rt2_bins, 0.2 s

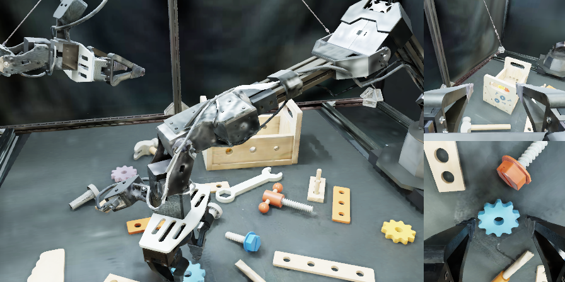R -148 56 16, 0 -2 -100, 84 -55 1, 61. L 168 112 235, 41 -89 -22, -90 -43 8, 61. Camera -589 108 469, 87 -18 -47, -20 -98 0

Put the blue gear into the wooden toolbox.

0 128 128 124 128 128 128 0 128 128 128 128 128 128 0
